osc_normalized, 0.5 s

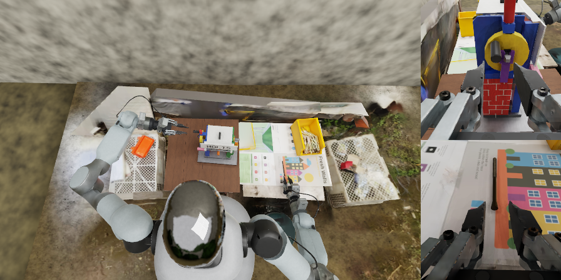R 286 -489 23, 86 5 -51, 5 -100 0, 23. L 483 112 278, -6 -96 -26, -100 7 -3, 29. Camera 63 -34 1337, 33 1 -94, 3 -100 0

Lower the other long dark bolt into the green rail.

[0.097, 0.003, -0.055, 0.000, 0.000, 0.000, 0.51, 0.000, 0.000, 0.000, 0.000, 0.000, 0.000, 0.34]
